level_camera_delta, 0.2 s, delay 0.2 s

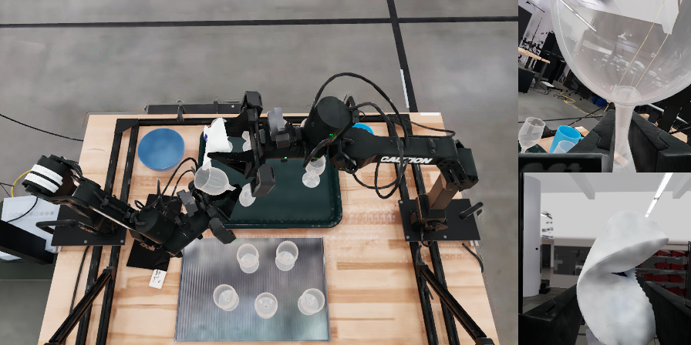R -84 509 289, -95 -26 -14, -14 -3 99, 40. L -61 735 298, 78 -24 58, 46 -42 -79, 8. Camera 1047, -1 91 42, 100 1 0

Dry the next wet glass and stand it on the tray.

R500500500500500500496 L547532519511501517492
